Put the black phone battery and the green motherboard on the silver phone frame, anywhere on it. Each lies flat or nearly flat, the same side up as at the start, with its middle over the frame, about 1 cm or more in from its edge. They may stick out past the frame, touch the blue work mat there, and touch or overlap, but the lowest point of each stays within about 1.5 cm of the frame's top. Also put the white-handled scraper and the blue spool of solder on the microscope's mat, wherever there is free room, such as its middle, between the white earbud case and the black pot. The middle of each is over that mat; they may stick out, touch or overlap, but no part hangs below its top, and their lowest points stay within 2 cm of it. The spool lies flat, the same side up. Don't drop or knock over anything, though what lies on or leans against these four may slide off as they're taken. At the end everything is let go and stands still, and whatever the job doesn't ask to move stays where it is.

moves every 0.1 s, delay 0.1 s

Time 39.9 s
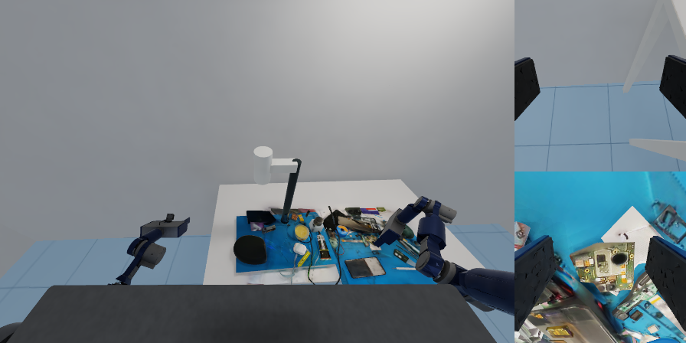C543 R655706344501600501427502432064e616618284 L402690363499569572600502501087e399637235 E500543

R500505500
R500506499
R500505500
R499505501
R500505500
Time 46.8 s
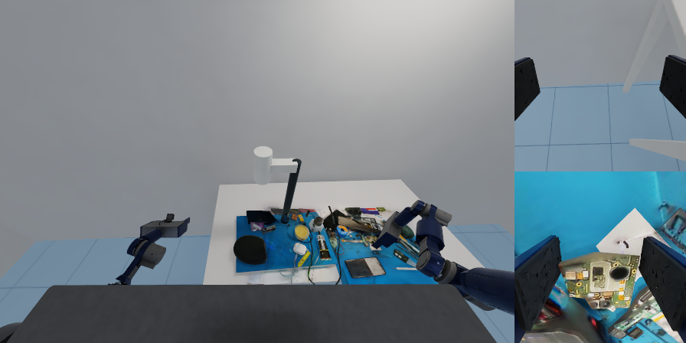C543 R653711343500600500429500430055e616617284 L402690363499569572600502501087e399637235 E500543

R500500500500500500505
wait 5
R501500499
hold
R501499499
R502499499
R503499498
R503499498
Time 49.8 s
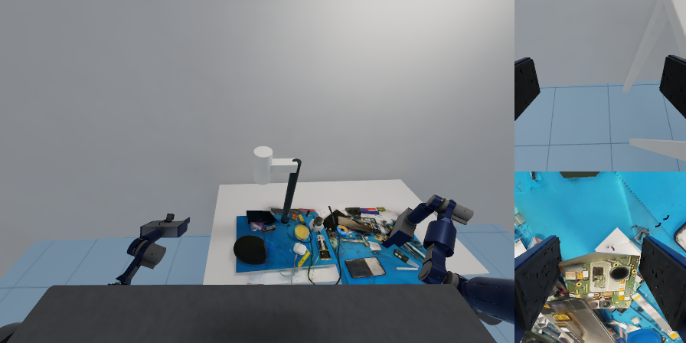C543 R656698338501600501432501427055e617623275 L402690363499569572600502501087e399637235 E500543

R500503485500481498500e505512477
R495504478500474498500e507515467
R490504474500468498500e509515460
R482504470499464499500e509514457
R476504469498464500500e509510457
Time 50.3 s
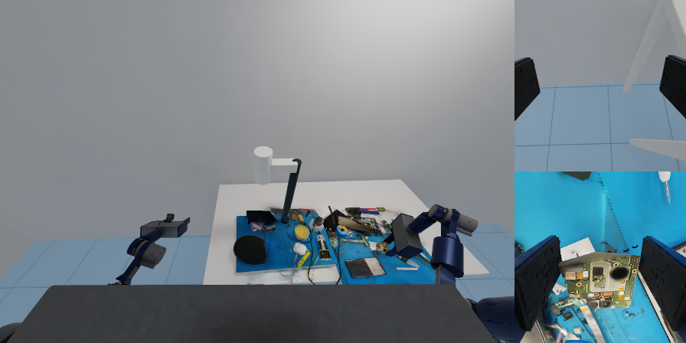C543 R652700327503600502475503403055e620628263 L402690363499569572600502501087e399637235 E500543

R473505470498467502500e508507462
R476504474498473502500e506504469
R485502482499484501500e504502480
R494501493500494501500e502501492
hold
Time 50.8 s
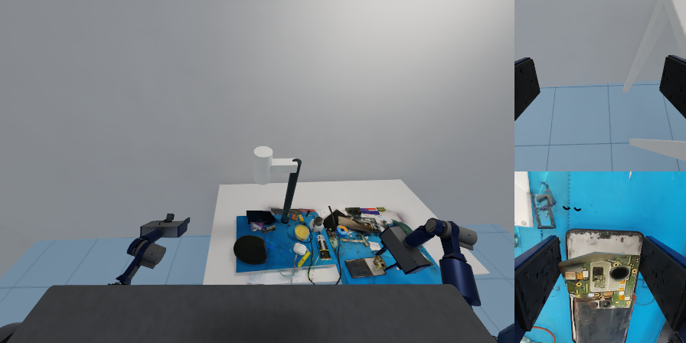C543 R642702316500600500515500401055e622631249 L402690363499569572600502501087e399637235 E500543

hold
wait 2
R500508500
R499516500
R500518499
R500518499499500499500
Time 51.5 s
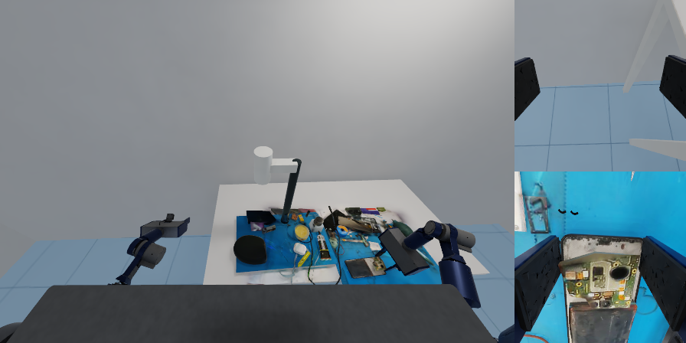C543 R643706317500600501515501401055e622631248 L402690363499569572600502501087e399637235 E500543

R500510500499500499514
R499503500500500500512
hold
hold
hold
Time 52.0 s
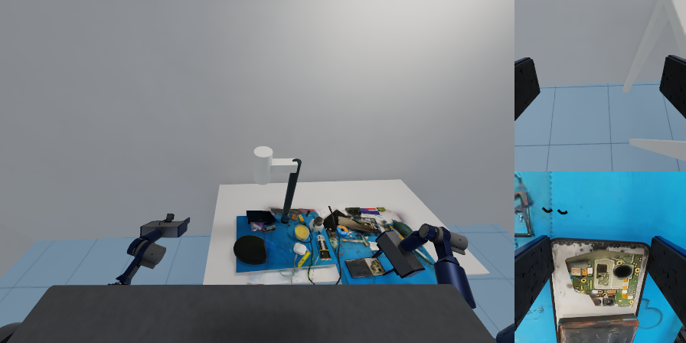C543 R642709316501600499515499401067e621631248 L402690363499569572600502501087e399637235 E500543

hold
R500490500
R500481500
R500479500
R501479500
R501488500
R500497501
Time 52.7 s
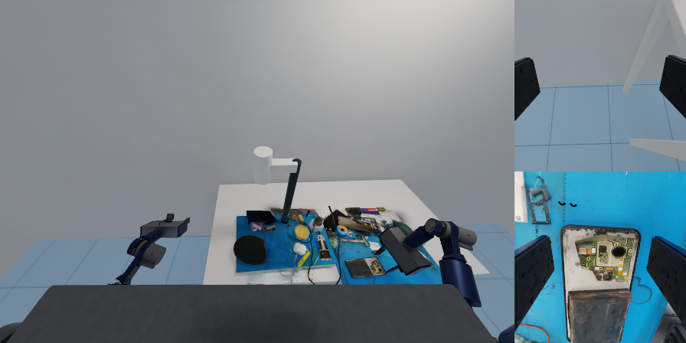C543 R642700316500600500516500401067e623631248 L402690363499569572600502501087e399637235 E500543

hold
hold
R510501499500501500500e502499502
R536503497500505499500e508496507
R560504495500509499500e513492512
R568503491500510500500e516489516
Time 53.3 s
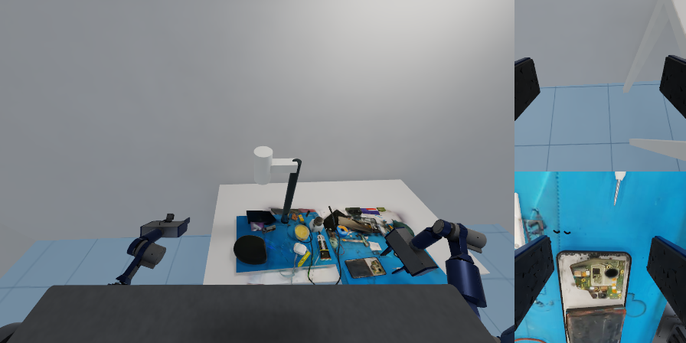C543 R655702314500600499509499400067e625629250 L402690363499569572600502501087e399637235 E500543

R558502490500509501500e515490514
R536501492500506501500e510493509
R514500497e504497503
R503500500
hold
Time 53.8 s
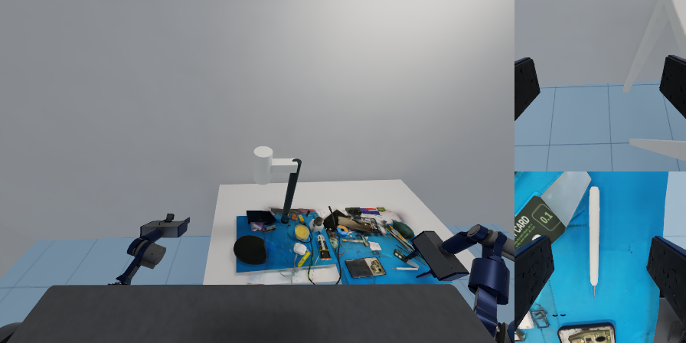C543 R673702311500600499499499400067e630626255 L402690363499569572600502501087e399637235 E500543

hold
hold
R497504502501501500460
R495507505501502500460
R496512504500501500483
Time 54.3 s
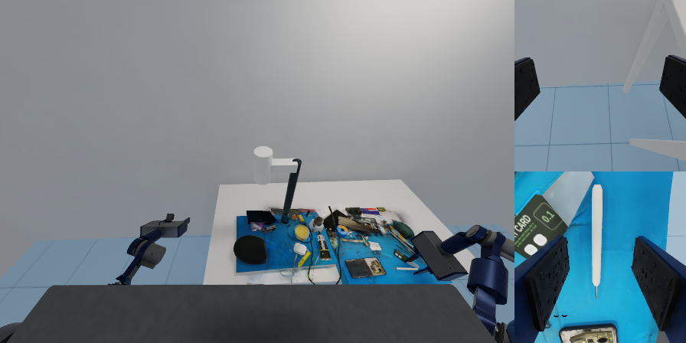C543 R672704312500600500499500400031e630626255 L402690363499569572600502501087e399637235 E500543

R498515503
R499517500
R499517500
R500510500500500500477
R500502500500500500477
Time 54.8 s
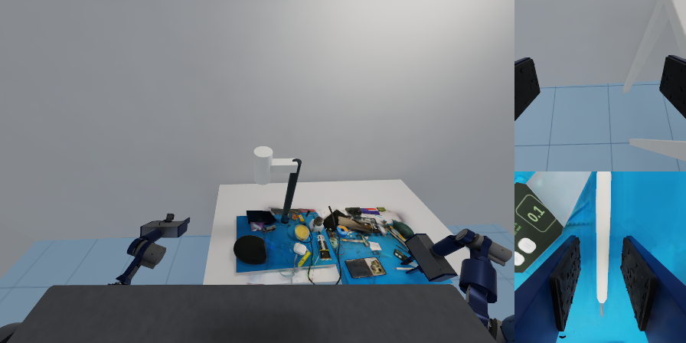C543 R671711313500600500498500400011e628626256 L402690363499569572600502501087e399637235 E500543

R500500500500500500494
hold
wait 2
R500487500
R500474500
R501470501
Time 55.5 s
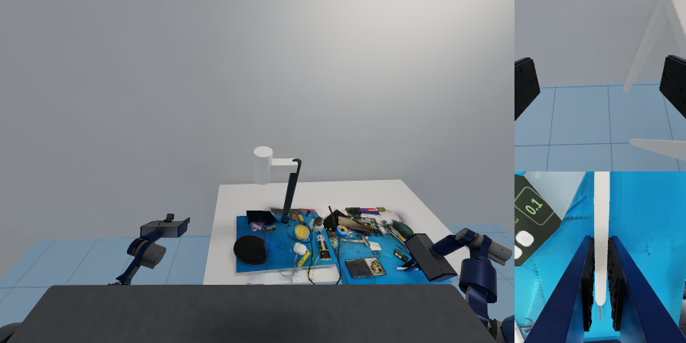C543 R670706313499600500499500400008e628626256 L402690363499569572600502501087e399637235 E500543

R501471500
R500484500
R500496500
hold
hold
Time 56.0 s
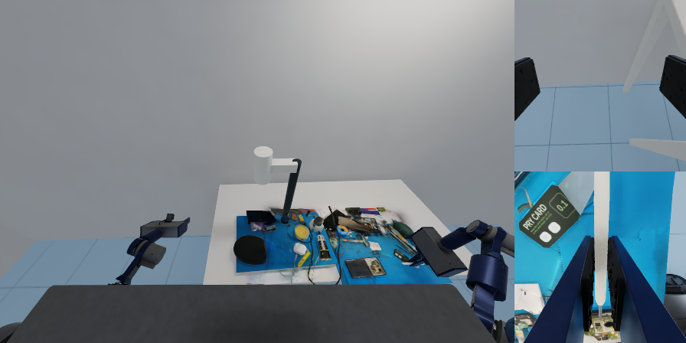C543 R671698314500600500499500400008e629626255 L402690363499569572600502501087e399637235 E500543

R495501499e498501499
R482502498497497500500e493504498
R464502496495493500500e487507497
R447502494493491500500e481510494
R434501491492489500500e476512493
R424497489492487500500e472513492
